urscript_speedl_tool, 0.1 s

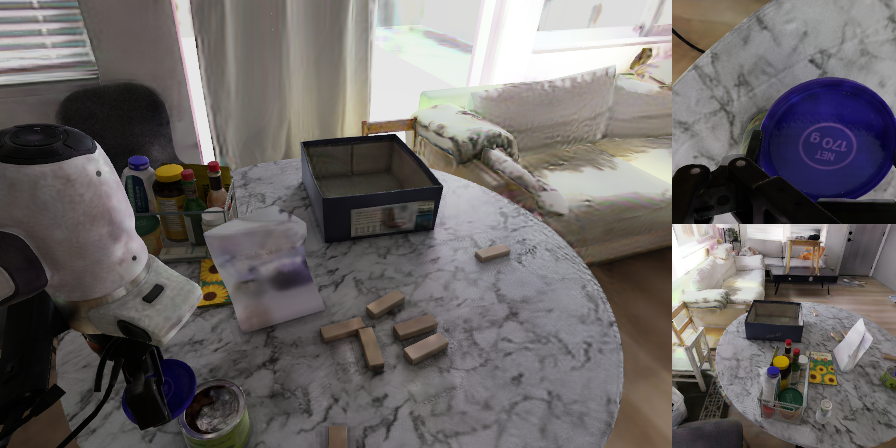R -215 469 314, 0 100 7, -40 -6 92, 82. Camera 571, 0 57 82, 100 -1 0

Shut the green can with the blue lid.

speedl(in_tool([-0.081, -0.042, 0.006, -0.04, 0.03, -0.01]), a=5)
rq_move(132)
